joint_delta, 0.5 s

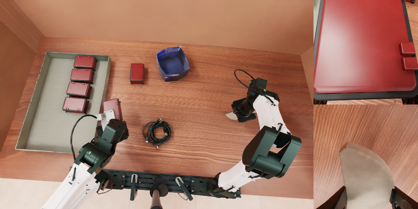R joints -16 111 79 -56 4 52, 339 -370 58, 0 -8 -100, -94 -34 3, 45. L joints -27 48 33 -40 -22 -35, 233 204 135, 64 10 -76, 24 -97 7, 72. Camera 74 20 893, 33 1 -94, 7 -100 1

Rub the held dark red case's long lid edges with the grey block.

R484521503526490492455 L483513489484417464459
